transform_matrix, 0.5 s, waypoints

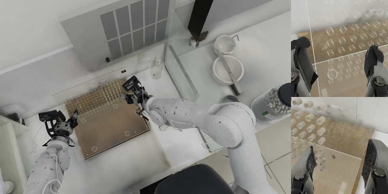R 603 -25 202, 81 36 -46, 35 -93 -10, 61. L 604 264 206, 83 -37 -42, -29 -93 24, 61. Camera 212 55 1183, 31 -14 -94, -41 -91 0
right matrix: 0.462 0.353 0.814 0.603 0.079 -0.930 0.358 -0.025 0.883 -0.102 -0.458 0.202; gripper: 0.061
left matrix: 0.474 -0.293 0.830 0.604 0.075 -0.926 -0.370 0.264 0.877 0.238 -0.417 0.206; gripper: 0.061

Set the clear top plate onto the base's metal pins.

right matrix: 0.869 0.256 0.424 0.547 0.087 -0.921 0.379 -0.008 0.488 -0.292 -0.823 0.177; gripper: 0.059
left matrix: 0.870 -0.115 0.479 0.556 0.092 -0.917 -0.387 0.263 0.484 0.381 -0.788 0.179; gripper: 0.059
